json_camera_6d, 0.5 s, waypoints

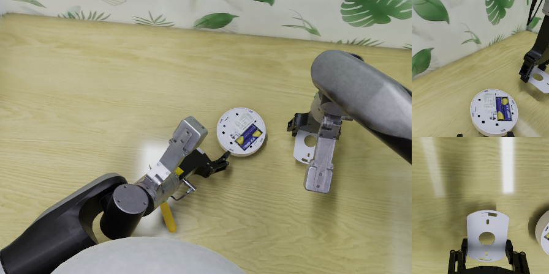R 208 -8 1090, -1 29 96, -98 -17 5, 58. L 6 15 1076, 55 -42 72, 75 64 -19, 69. Camera 1105, 0 -28 -96
{"right": {"position": [0.208, -0.008, 1.090], "rotation": [-0.179, 0.941, -0.287, -0.984, -0.173, 0.046], "gripper": 0.058}, "left": {"position": [0.006, 0.015, 1.076], "rotation": [0.379, -0.642, -0.667, 0.745, 0.639, -0.192], "gripper": 0.069}}

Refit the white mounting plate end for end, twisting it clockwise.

{"right": {"position": [0.197, -0.014, 1.089], "rotation": [0.563, 0.791, -0.239, -0.826, 0.538, -0.168], "gripper": 0.017}, "left": {"position": [0.006, 0.015, 1.076], "rotation": [0.378, -0.641, -0.667, 0.745, 0.639, -0.192], "gripper": 0.069}}
